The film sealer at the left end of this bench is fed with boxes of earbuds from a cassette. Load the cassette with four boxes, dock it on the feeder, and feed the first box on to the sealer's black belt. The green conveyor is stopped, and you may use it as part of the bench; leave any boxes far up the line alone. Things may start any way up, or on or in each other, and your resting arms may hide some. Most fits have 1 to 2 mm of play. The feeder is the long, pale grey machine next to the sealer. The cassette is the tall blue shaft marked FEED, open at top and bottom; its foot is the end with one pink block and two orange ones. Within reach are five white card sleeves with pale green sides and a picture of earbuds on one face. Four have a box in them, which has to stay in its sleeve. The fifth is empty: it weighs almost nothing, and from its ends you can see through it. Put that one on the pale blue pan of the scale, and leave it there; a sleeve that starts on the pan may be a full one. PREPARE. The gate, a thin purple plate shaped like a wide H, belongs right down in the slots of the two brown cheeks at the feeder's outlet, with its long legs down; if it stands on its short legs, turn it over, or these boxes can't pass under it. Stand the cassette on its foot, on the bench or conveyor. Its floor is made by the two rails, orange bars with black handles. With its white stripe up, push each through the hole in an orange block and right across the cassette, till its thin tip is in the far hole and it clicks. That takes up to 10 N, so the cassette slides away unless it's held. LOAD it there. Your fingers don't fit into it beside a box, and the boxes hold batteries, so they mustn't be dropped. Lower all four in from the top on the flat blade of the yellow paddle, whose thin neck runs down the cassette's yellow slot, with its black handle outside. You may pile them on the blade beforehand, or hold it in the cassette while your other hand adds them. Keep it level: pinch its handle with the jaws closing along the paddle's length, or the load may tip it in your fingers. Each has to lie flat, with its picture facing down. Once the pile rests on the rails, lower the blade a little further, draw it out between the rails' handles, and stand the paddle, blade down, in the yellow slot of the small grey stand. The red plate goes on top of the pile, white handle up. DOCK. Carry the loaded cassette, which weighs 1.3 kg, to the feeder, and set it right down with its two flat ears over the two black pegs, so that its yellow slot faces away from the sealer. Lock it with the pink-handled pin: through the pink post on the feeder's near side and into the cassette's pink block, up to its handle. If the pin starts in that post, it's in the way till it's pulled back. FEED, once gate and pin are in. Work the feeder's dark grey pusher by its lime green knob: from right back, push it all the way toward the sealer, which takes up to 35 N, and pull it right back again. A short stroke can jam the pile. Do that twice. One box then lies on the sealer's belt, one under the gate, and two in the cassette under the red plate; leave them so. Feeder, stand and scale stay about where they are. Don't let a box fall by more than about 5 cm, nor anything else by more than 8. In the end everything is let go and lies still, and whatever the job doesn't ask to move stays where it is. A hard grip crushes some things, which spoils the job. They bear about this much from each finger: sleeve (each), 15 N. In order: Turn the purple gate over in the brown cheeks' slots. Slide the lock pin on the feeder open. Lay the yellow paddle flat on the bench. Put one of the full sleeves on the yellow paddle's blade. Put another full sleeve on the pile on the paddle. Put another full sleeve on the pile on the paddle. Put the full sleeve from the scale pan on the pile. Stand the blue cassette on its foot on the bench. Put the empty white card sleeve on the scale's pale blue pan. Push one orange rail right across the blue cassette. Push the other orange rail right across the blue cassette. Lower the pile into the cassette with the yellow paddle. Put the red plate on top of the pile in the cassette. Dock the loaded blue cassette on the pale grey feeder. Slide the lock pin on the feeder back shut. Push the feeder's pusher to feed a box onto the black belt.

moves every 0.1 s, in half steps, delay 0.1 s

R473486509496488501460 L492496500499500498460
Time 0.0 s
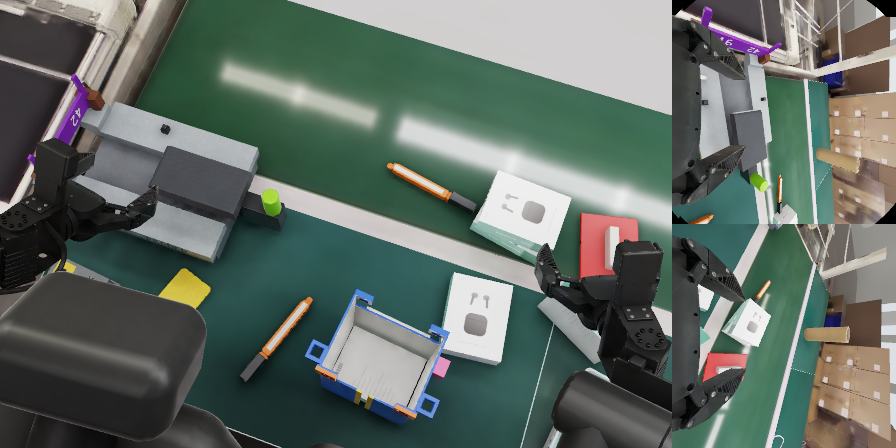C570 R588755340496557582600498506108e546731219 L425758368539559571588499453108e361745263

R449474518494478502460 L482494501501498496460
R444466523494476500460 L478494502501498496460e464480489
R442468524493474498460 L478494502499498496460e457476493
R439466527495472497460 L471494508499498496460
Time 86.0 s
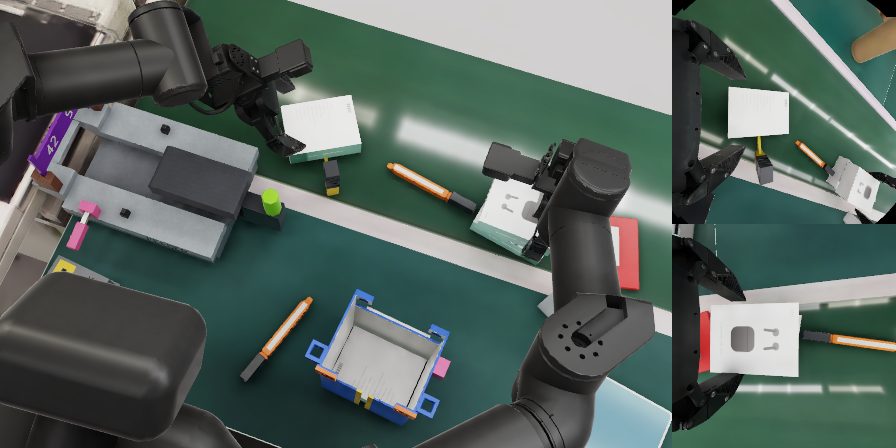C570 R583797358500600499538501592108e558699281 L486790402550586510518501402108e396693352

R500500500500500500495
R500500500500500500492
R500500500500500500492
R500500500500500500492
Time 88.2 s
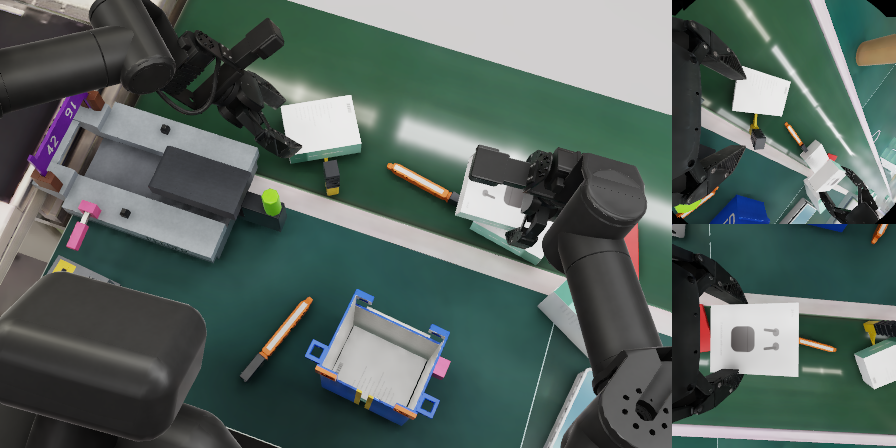C570 R570779362490597522524481595098e568691264 L485780393565576493528468410108e385694351

R435456511532478510500 L502458475476488481500
R438458508529478509500 L500460475475488484500
R438460508529478509500e508506459 L500458475475488484500
R439460510532478510500e505508464 L500458477476488481500
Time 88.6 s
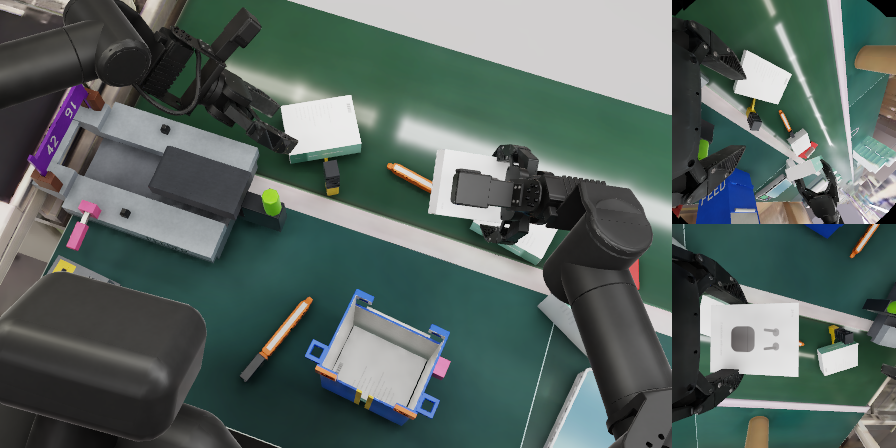C570 R557771365479589540511461592098e571689254 L485771387574566487531449420108e378694350

R439462510530478511500 L498460478476486481500
R440462508529478509500 L498460476476486481500
R439458510531478508500 L500458477476488481500
R440460510529478509500 L501458481476488481500
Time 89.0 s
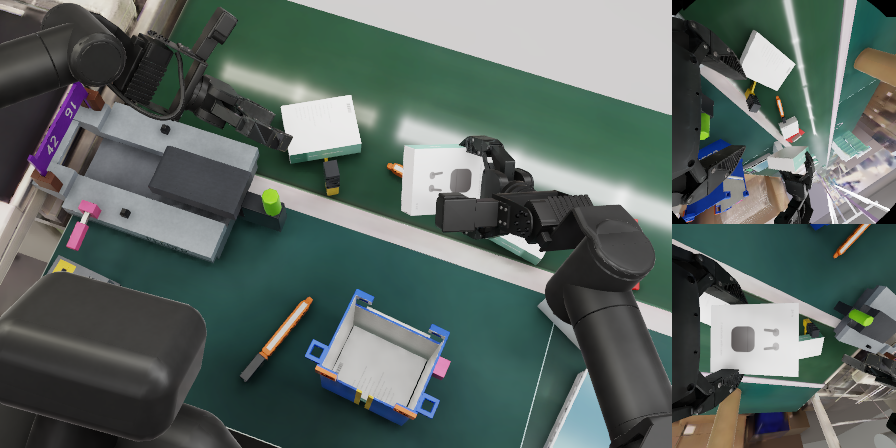C570 R543762368465576555500442581098e572690249 L484763382583553484531432433108e371696348

R439464510527478509500 L504452484479488483500
R441466512527480509500 L503450487481488482500
R458478507519486507500 L504462493488492487500
R458474507519486507500 L499470490486492487500
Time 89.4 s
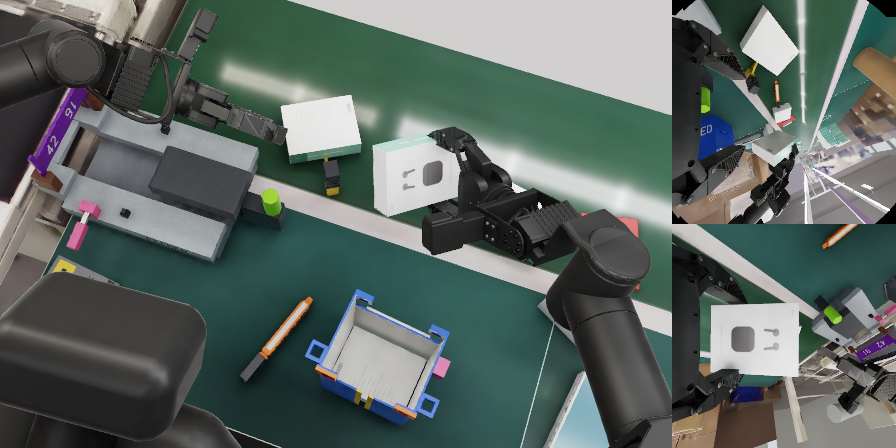C570 R531755370451562562494427568098e571692249 L484755378590541483527420447108e365698346

R447464512527482507500 L502462483481488484500
R433458514532478510500 L499460482476486481500
R435460513530478511500 L500458477476488481500
R437460513530478511500 L498460478476486481500
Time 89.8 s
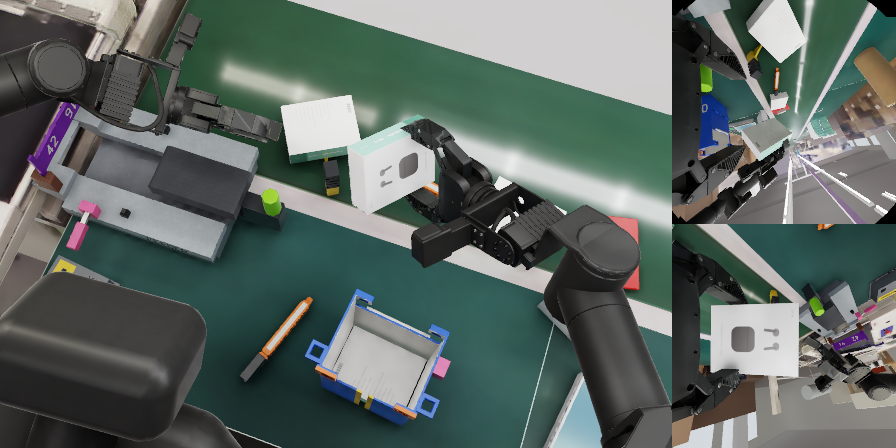C570 R519748372439546565491415552098e570694252 L484747374595528485521410461108e359699342

R437460513532478510500e484534533 L499458480476486481500
R435460513529478509500e481538536 L498462478474488482500
R436458515530478511500 L498460478476488481500
R436456515532478512500 L498460478477486483500
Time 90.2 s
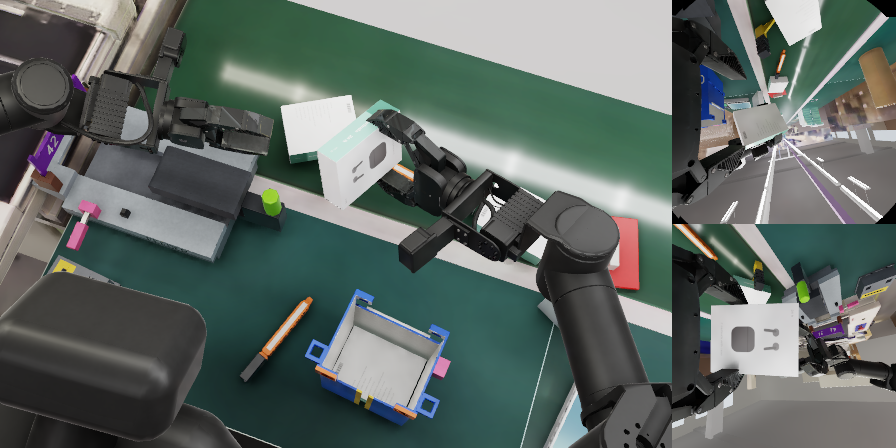C570 R506740374426528562490405531098e567700259 L484739369599514490511403479108e353701338

R438458515530480511500 L498460478477486483500
R436456515530480511500 L498460478476488481500
R436452515532478510500 L498460478474488482500
R462470512518486506500 L499478488485492490500e485494491
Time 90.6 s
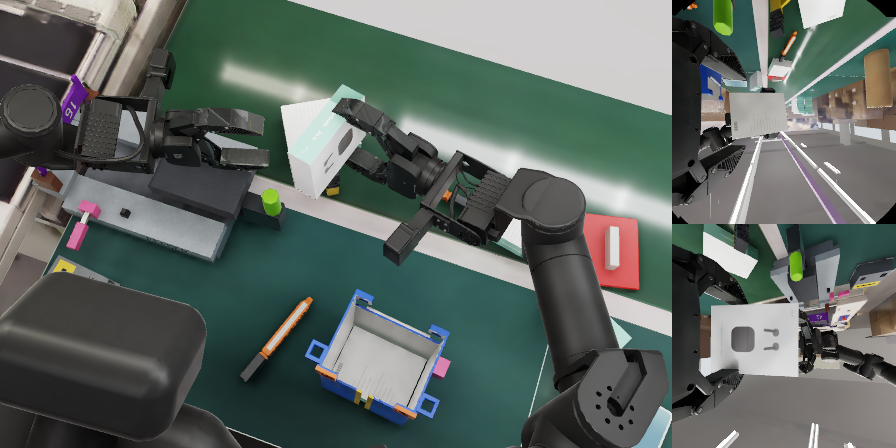C570 R493732376416509553495400508098e562705269 L483731364600500497500400497108e348702334

R488484509507496502500 L499494498497496497500
R503494505 L500498506
R501496502 L500496506
L500498506
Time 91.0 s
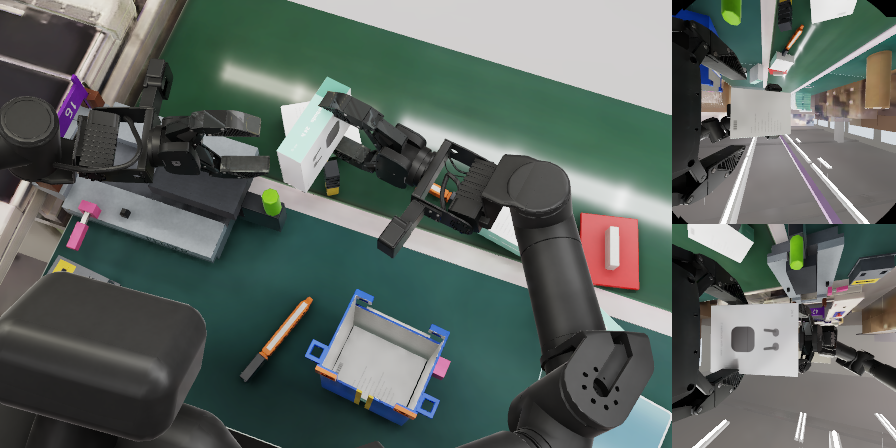C570 R490730377414504550496400502098e560706273 L483729363600497499497400501108e346702333

R502496501 L500498506
L502498506
hold
hold
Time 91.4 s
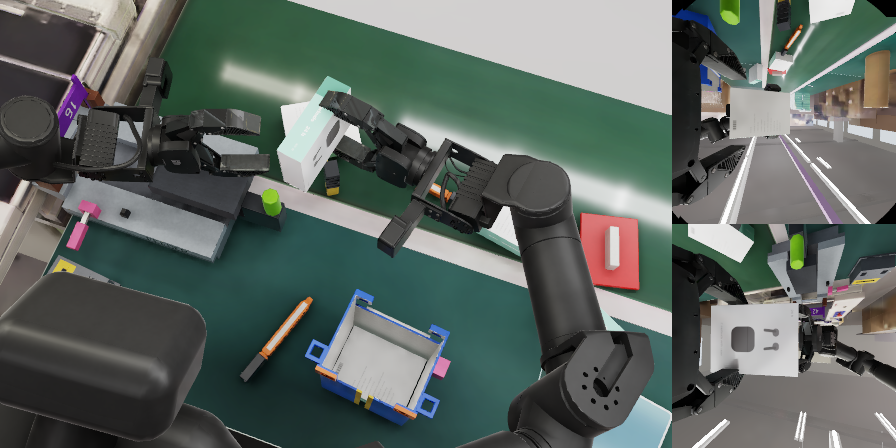C570 R490730377414504550497400502098e560706274 L483729363600497500497400501108e346702333

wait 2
L506500498
L510498499
L514498498498500499500
L514498498
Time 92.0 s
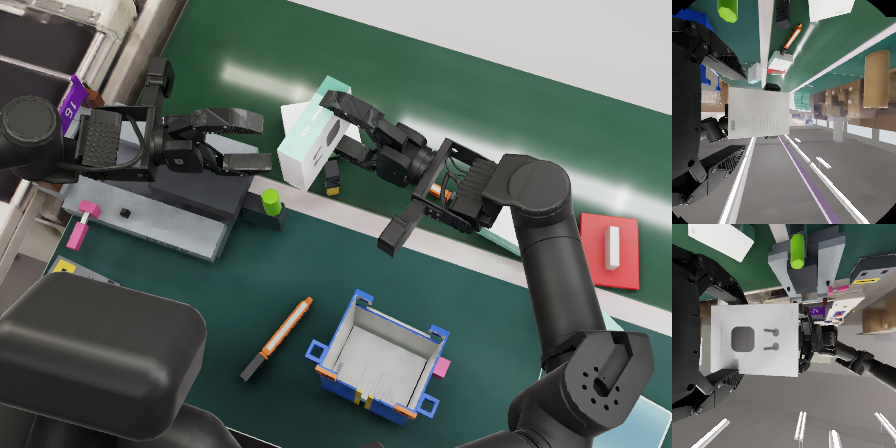C570 R490729377414504550497400502098e560706274 L484729364600497500497400501108e347702333

L514498498499498498500
L514500498
L509500494
L509498495
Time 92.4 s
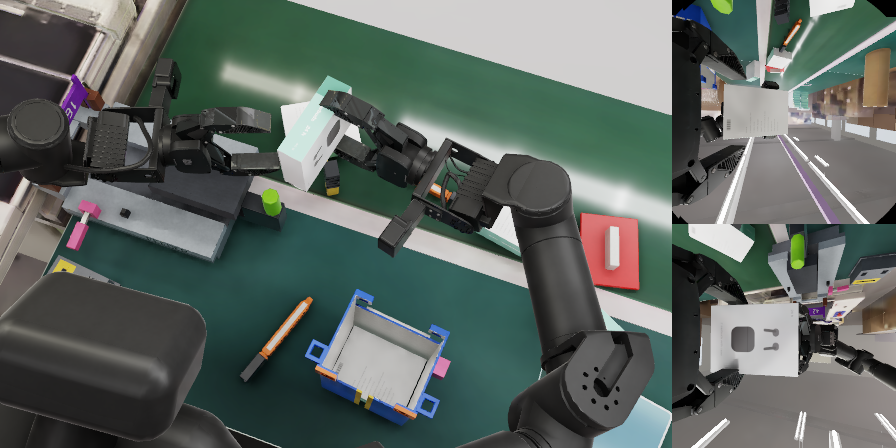C570 R490729377414504550496400502098e560706274 L487728364600496501496400502108e348703334

L512498499
L515496500
L513494503
L514494505
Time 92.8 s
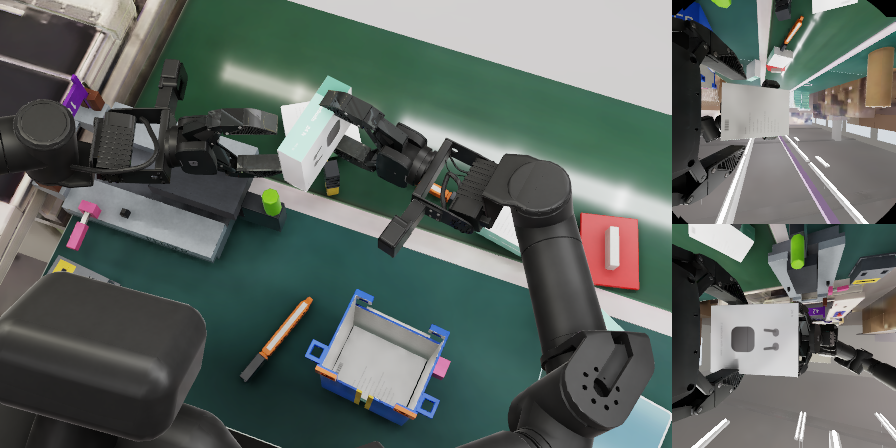C570 R490729377414504550496400502098e560706274 L489728363600496501496400502108e349704335

L514494505
L514494505502500499500
L514494505
L513494503
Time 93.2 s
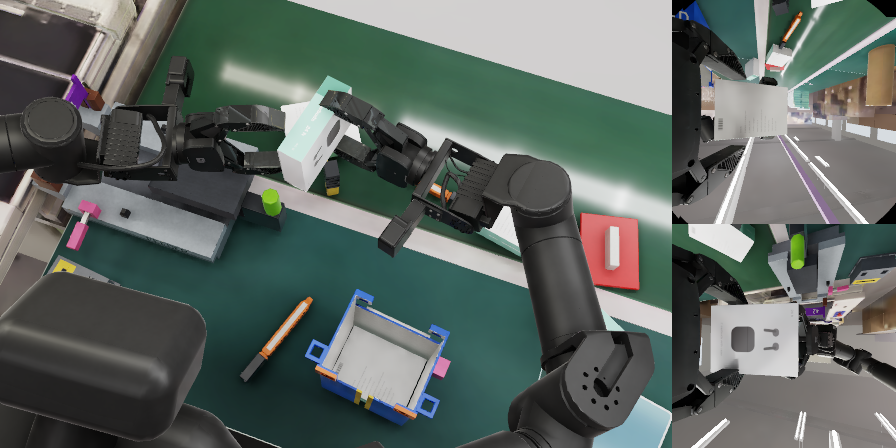C570 R490729377414504550496400502098e560705274 L492727364600496501496400502108e352704336

L511496501
L510496499
L512498499
L514500498
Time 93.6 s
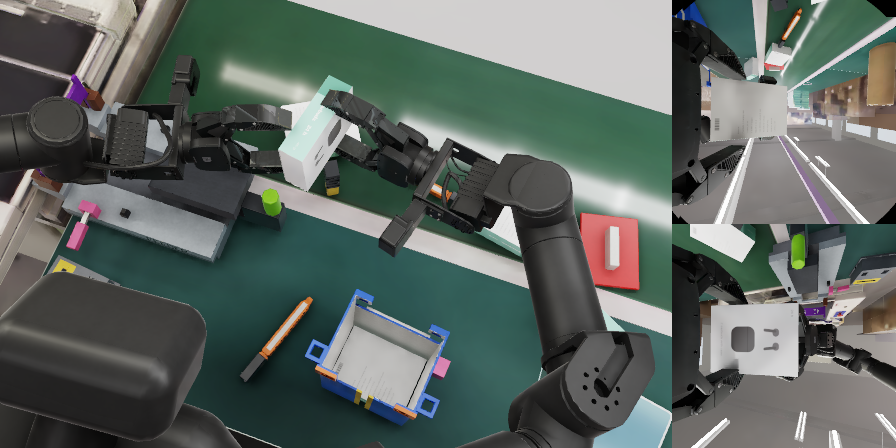C570 R490729377414504550496400502098e560705273 L494727364600496501496400501108e353705337

L514502498
L514504498
L514504496
L514506496
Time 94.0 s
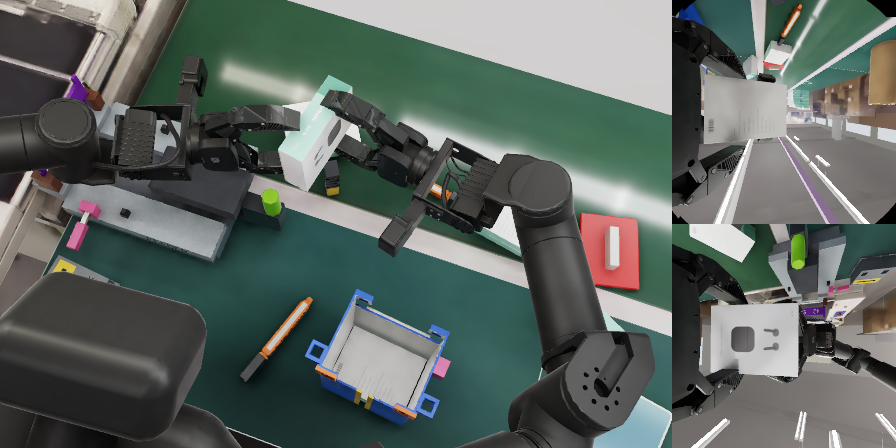C570 R490729377414504550496400502098e560705273 L497727364600495501495400501108e355706338

L514506496
L511506495
L505504497
L501504498
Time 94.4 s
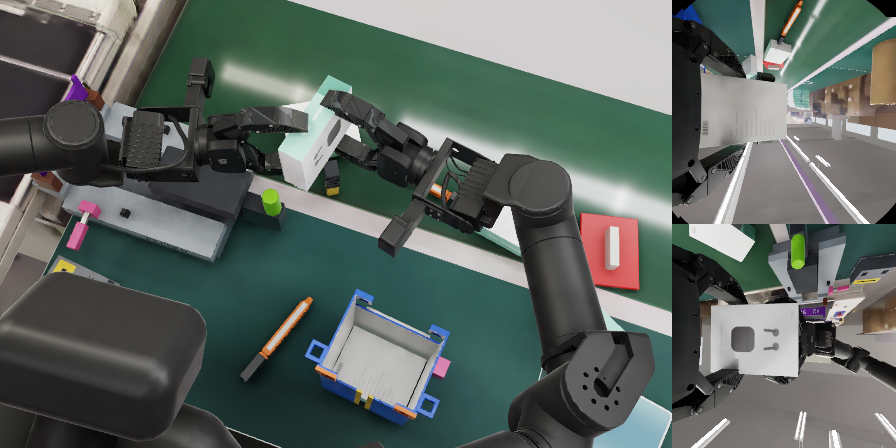C570 R490729377414504550496400502098e560705273 L499727364600495501495400501108e357707338

L501504498
L501504498
L499504498
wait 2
L500500500498500501495
L500500500498500501495
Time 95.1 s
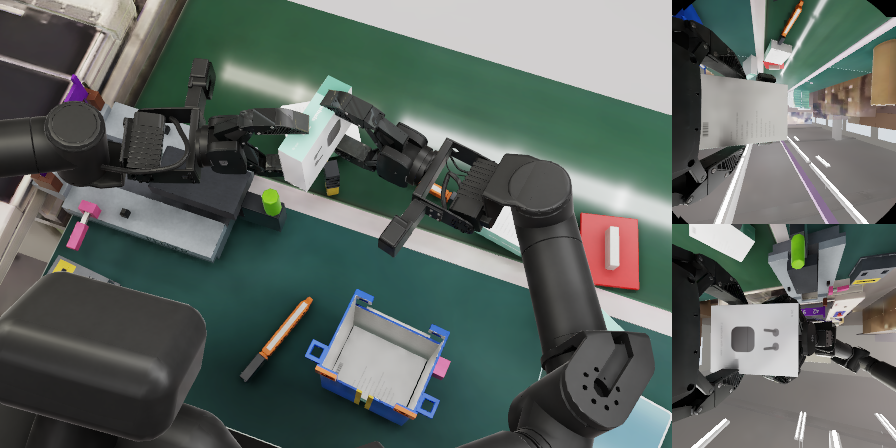C570 R490729377414504550496400502098e560705273 L499728363600496501496400501108e357707338

L500500500500500500495
L500500500500500500492
L500500500500500500492
L500500500498500501492
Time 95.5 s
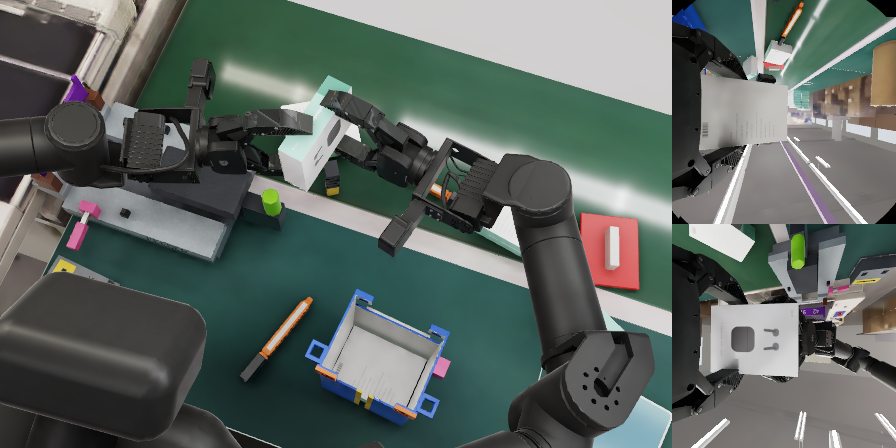C570 R490729377414504550496400502098e560705273 L499728363600496501496400501101e357707338

L500500500500500500494
hold
hold
hold
L500498500500500500506
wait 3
R502502499500500500514 L499500498
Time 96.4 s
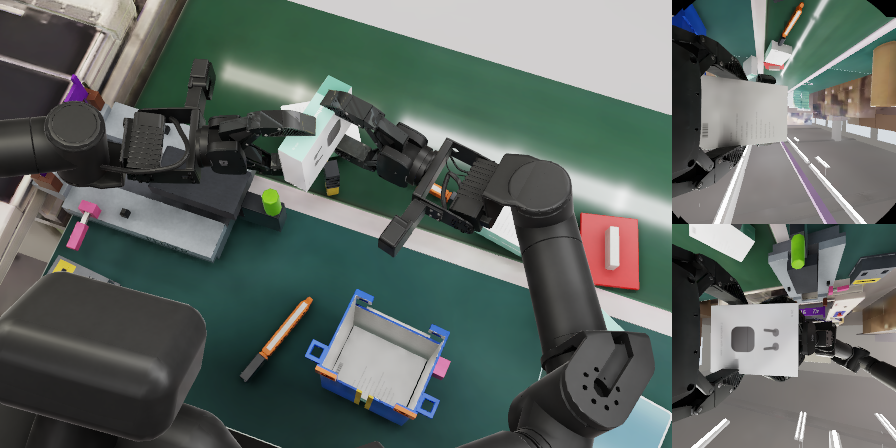C570 R490729377414504550496400502098e560705273 L499728363600496501496400502097e357707338

R504504499500502500511 L501502496
R515506494498502499510 L494520508511506510500
R526504487498500499505 L489538520524512519500
R533500485 L486540533528514521500
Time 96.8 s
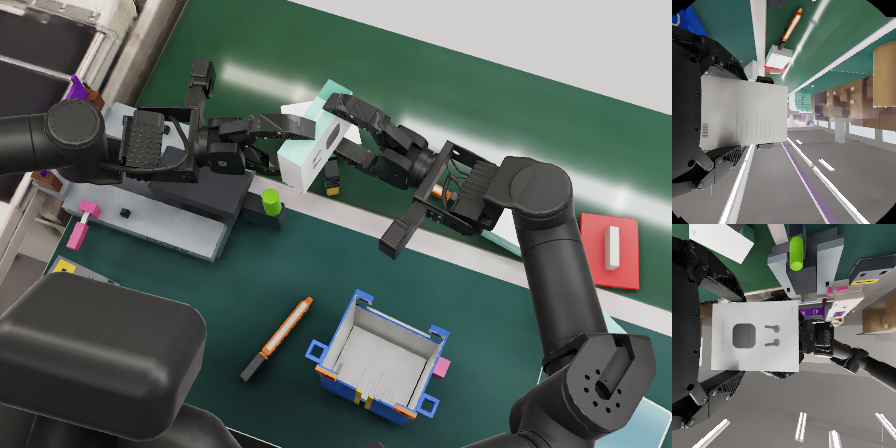C570 R491730376414505550496400503108e560705272 L499730363600500498500400496098e357706339

R536496486 L483546538528512521500
R550494478 L483546536526512520500
R564498468 L490532523525514516500
R556498477 L493520519518510512500
